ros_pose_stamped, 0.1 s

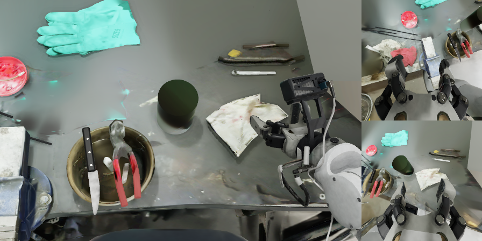R 447 -237 215, 76 30 -57, 28 -95 -13, 82. L 362 358 243, 63 -25 -73, -23 -96 13, 83. Camera 151 1 871, 40 -9 -91, -4 -100 8
right_pose: {position: {x: 0.4471, y: -0.2375, z: 0.2145}, orientation: {x: -0.882, y: -0.097, z: -0.445, w: 0.122}}
right_gripper: {position: 0.0822}
left_pose: {position: {x: 0.3625, y: 0.3581, z: 0.2433}, orientation: {x: 0.927, y: -0.085, z: 0.352, w: 0.102}}
left_gripper: {position: 0.0828}

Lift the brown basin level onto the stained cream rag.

right_pose: {position: {x: 0.4449, y: -0.2039, z: 0.2083}, orientation: {x: -0.896, y: -0.100, z: -0.413, w: 0.131}}
right_gripper: {position: 0.0730}
left_pose: {position: {x: 0.3641, y: 0.3304, z: 0.2318}, orientation: {x: 0.938, y: -0.069, z: 0.324, w: 0.103}}
left_gripper: {position: 0.0731}
